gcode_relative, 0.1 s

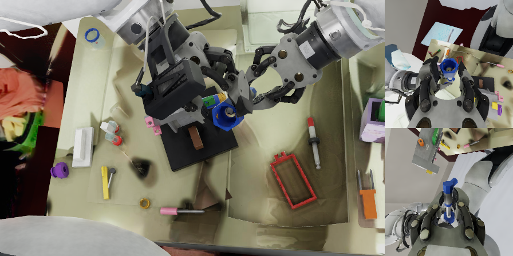R 359 -123 257, -37 79 -49, -69 -59 -42, 20. L 297 -114 337, -52 -59 -62, -40 81 -43, 43. Camera 105 -205 847, 31 25 -92, 11 -97 -23

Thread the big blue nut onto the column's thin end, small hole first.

T1 G91 G1 X0.0 Y0.0 Z0.0 A0.0 B0.0 C0.0 S0.0
T2 G91 G1 X0.3 Y0.0 Z-0.9 A0.0 B0.0 C0.0 S0.0
